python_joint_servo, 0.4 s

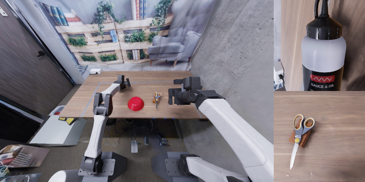R joints 0 75 69 -44 0 0, 327 -249 188, 64 0 -77, 0 -100 0, 74. L joints -8 152 130 -19 -22 69, 664 253 49, 75 26 -61, -56 -25 -79, 50. Camera 19 8 642, 68 1 -73, 0 -100 -2
right.servo_j([0.005, 1.316, 1.208, -0.766, 0.000, 0.001])
right.gripper.move(0.074)
left.servo_j([-0.145, 2.653, 2.263, -0.328, -0.378, 1.204])
left.gripper.move(0.050)

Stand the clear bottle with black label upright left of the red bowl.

left.servo_j([-0.058, 2.161, 1.728, -0.203, 0.091, 1.002])
left.gripper.move(0.009)
